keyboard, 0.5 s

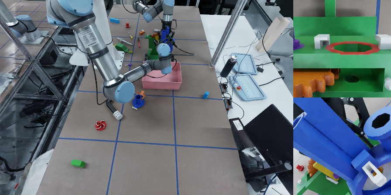R 97 768 1039, -4 54 84, 67 64 -37, 65. L 157 789 1128, -3 97 -25, 100 1 -7, 44. Camera 1012, 0 82 57, 100 0 0

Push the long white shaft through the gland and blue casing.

R> x1 L> r27 w7
